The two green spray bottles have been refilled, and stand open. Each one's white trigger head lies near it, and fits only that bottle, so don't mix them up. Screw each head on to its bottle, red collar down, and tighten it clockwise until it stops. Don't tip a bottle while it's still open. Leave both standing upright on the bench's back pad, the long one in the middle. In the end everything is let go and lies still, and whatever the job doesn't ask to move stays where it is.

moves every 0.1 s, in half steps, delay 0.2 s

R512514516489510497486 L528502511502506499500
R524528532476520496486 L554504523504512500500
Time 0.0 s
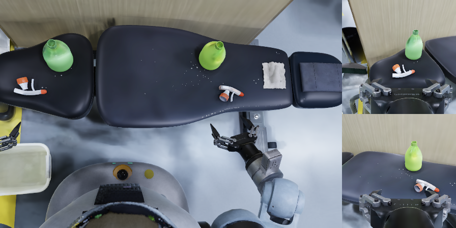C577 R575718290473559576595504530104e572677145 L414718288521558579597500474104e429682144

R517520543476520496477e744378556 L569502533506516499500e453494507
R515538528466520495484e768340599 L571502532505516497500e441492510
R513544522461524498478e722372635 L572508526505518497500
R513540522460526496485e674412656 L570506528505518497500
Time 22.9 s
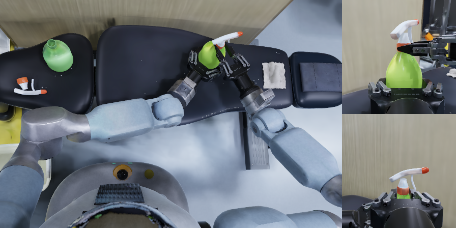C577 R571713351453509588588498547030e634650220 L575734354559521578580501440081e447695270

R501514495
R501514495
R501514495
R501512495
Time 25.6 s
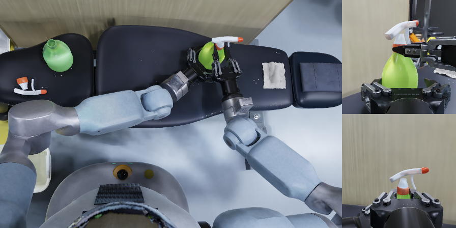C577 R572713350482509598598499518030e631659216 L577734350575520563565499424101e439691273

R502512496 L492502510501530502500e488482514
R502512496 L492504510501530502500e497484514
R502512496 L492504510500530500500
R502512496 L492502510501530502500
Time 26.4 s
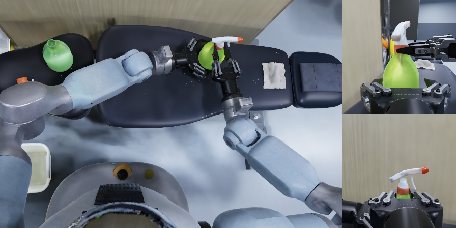C577 R572713350482509598598499518030e631659216 L577733349594520527527500404101e438683281

R502512496 L492502510
R502512496 L492502510
R502512496 L494502509
R502512496 L497502507
R502512496 L498500504
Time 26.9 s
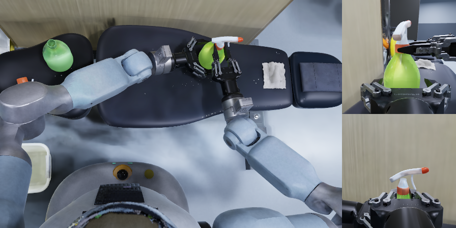C577 R572713350482509598598499518030e631659216 L577734349594520527528500404101e438683281

R502512496
R502512496
R502512496
R502512496
R502512496 L500500500500500500460
R502512496 L500500500500500500460
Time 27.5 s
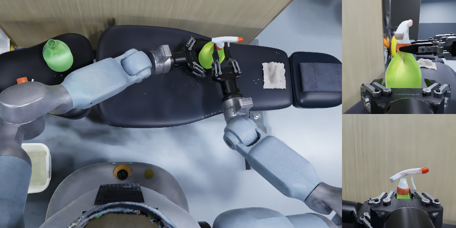C577 R572713350482509598598499518030e631659216 L577734350594521527528500404101e438683281

R502512496 L500500500500500500460
R502512496 L501500497500500500460
R502512496 L501500497500500500460
R502512496 L502500499500500500460
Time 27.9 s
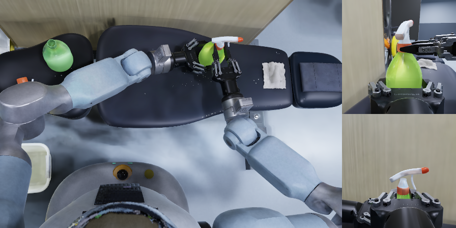C577 R572713350482508598598499518030e631659216 L576734350594520528528500404081e438683281

R502512496
R502512496
R502512496
R502512496
R502510496
R502510496
R502512496
R502512496
R502510496497512499490
R505510497497526499490
R502510496496532500490
R501510497496530500490
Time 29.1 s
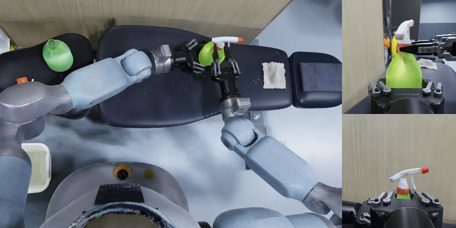C577 R572713350488508599599498512030e630662216 L576734350594520528529500404081e438683281

R501510497497530502490
R501510497498530501490
R500510496498518501490
R498512497497506502490e490518495
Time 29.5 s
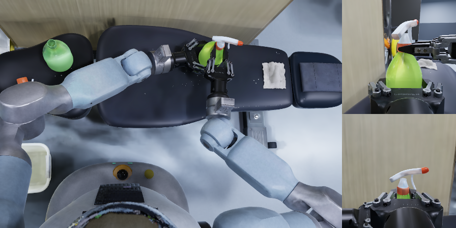C577 R572713350510509599599499490030e624673217 L577734350594520528528500404081e438683281

R499510498
R500510496
R500510496
R500510496
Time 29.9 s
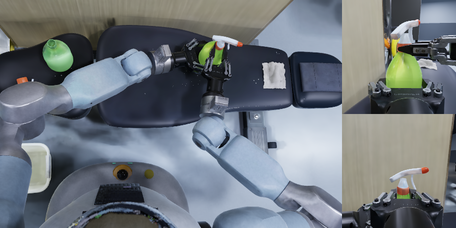C577 R573713350515509598599499485030e621678217 L577734350594520528529500404081e437683280

R500510496
R500510496
R499510498 L498500501500486500490
R499510498 L498500504500472500490
R500500500500500500490 L500500500500500500490
L500500500500500500490
L500502507501492502490
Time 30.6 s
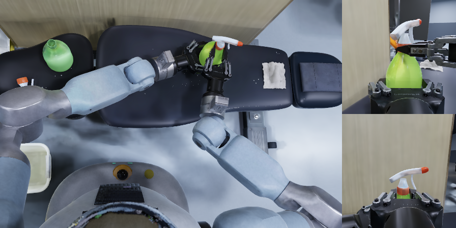C577 R573713350515509598599499485030e621678217 L577734351591520536537500407081e436685279

hold
hold
hold
R500502500500506500490
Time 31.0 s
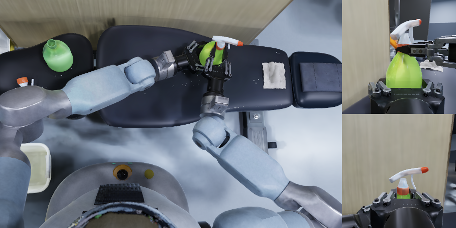C577 R573713350516509598599499484030e621679217 L577734351591520537538500408081e436685279

R500504500500512500490
R500504500498516501490
R500504500498516501490
R500504500500516500490
R500504500500516500490
